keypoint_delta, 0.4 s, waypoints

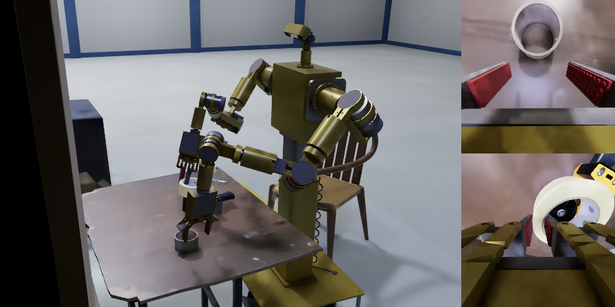R -195 748 1724, -23 93 -30, 86 5 -50, 18. L -121 807 1365, -16 97 20, 82 1 57, 81. Camera 882, 0 34 94, 100 0 0

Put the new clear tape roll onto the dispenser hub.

R501505489516501492485500510 L500500500504501503496501498
